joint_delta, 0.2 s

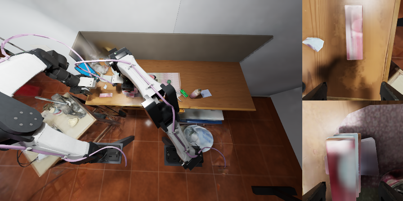R joints 39 145 137 -78 -7 -52, 383 103 83, -1 14 -99, 100 2 -1, 51. L joints 23 117 92 -70 11 110, 353 341 98, 0 -21 -98, -100 -6 1, 52. Camera 136 -45 579, 31 1 -95, 3 -100 0

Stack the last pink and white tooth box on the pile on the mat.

R468421446477506523501 L500500500500500500501
